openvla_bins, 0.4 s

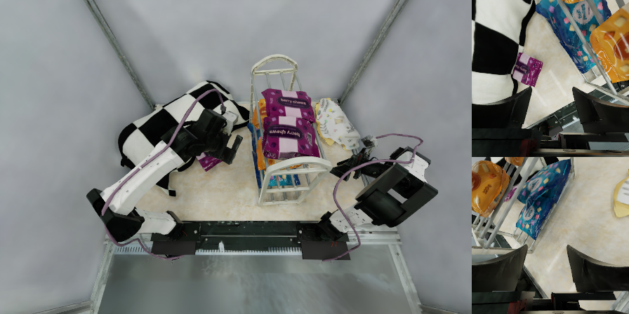R 410 37 767, -67 -33 66, 74 -24 63, 90. L -47 -26 713, 38 -9 92, 84 45 -31, 90. Camera 856, -4 -49 -87

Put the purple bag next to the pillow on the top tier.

128 128 128 128 128 128 254 119 140 142 151 88 162 255
